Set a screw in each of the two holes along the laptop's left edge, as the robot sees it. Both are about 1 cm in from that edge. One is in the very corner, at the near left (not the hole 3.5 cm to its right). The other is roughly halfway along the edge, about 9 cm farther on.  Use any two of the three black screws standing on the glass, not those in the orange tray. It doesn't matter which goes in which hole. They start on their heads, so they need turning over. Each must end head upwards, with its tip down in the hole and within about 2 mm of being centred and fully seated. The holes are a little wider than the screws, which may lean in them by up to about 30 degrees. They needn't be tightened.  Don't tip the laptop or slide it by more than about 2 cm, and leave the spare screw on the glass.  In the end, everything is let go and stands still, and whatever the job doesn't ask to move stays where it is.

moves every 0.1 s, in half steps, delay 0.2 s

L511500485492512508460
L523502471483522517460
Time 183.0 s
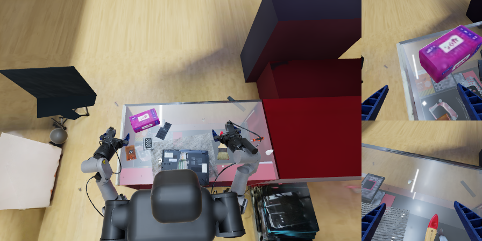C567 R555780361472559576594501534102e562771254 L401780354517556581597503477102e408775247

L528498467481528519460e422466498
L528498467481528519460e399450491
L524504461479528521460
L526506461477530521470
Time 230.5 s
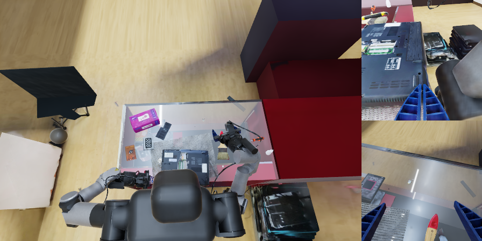C567 R555780361472559576594501534102e562771254 L463812282594534493492500400003e369742249

hold
L500502500
hold
L500504500
hold
L500504500
hold
L500504498
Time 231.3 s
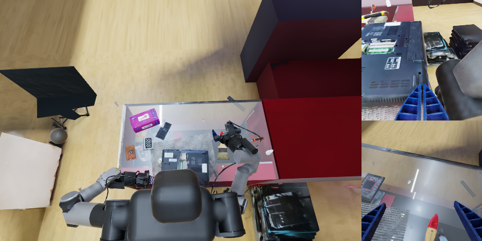C567 R555780361472559576594501534102e562771254 L463812282594534493493499400003e369742249

hold
L500504498
L500504498
L500500500
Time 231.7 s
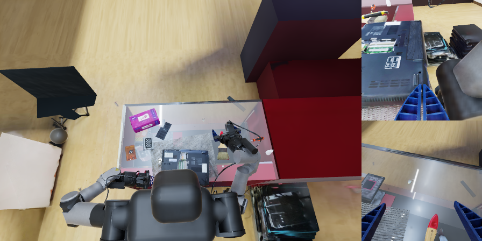C567 R555780361472559576594501534102e562771254 L463813282594534493493500400003e370742249

hold
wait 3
L500500500500500500514
L500500500500500500508
hold
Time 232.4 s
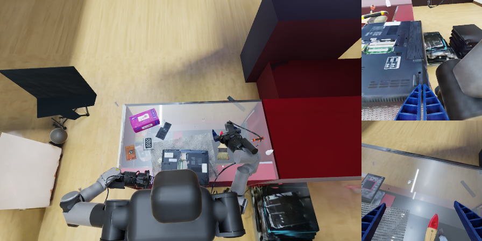C567 R555780361472559576594501534102e562771254 L463813282594534493492500400005e370743249

hold
hold
hold
hold
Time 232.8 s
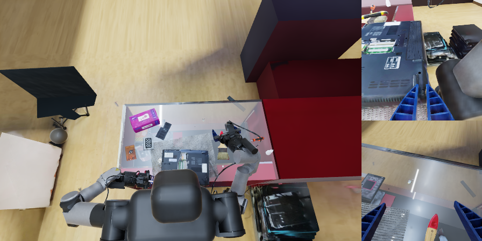C567 R555780361472559576594501534102e562771254 L463813282594534493492500400011e369742249

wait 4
L498488500
L494476500
L462454504
L432438505
L450460505
L486488501
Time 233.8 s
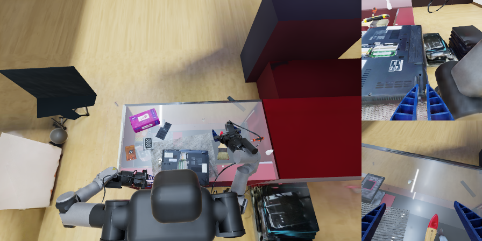C567 R555780361472559576594501534102e562771254 L458806282594534492492499400011e367737249

L502498496
L502498496
hold
hold
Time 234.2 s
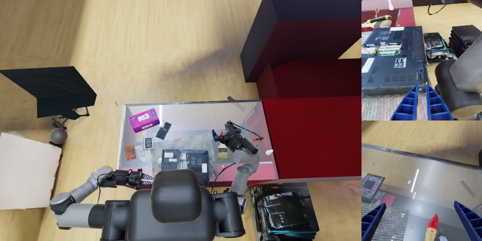C567 R555780361472559576594501534102e562771254 L454803283594534493492500400011e365732248

hold
hold
hold
hold
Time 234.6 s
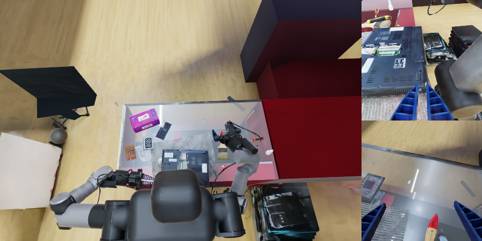C567 R555780361472559576594501534102e562771254 L454803283594534493492500400011e365732247

hold
hold
hold
hold
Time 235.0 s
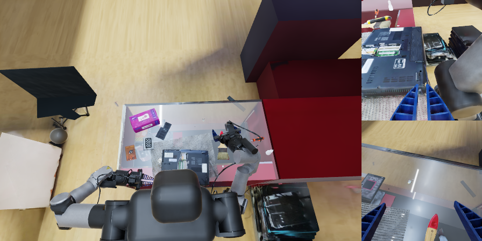C567 R555780361472559576594501534102e562771254 L454803283594534493492500400011e365732247

hold
hold
hold
hold
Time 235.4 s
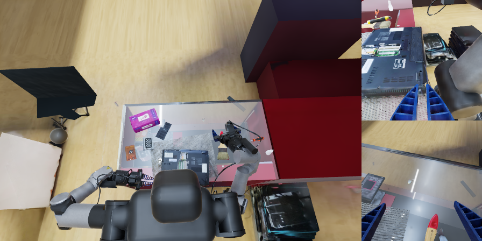C567 R555780361472559576594501534102e562771254 L454803283594534493492500400011e365732247

done
